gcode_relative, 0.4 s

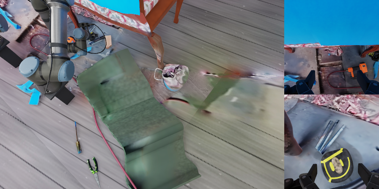R 549 -98 54, 52 38 -76, 59 -81 0, 87. L 367 357 648, 47 -1 -89, -2 -100 0, 88. Camera -56 -1095 1188, 31 24 -92, 56 -83 -3

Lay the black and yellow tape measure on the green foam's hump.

T1 G91 G1 X2.3 Y1.9 Z-4.4 A0.0 B0.2 C0.1 S44.4
T2 G91 G1 X0.0 Y0.0 Z0.0 A0.0 B0.0 C0.0 S87.6
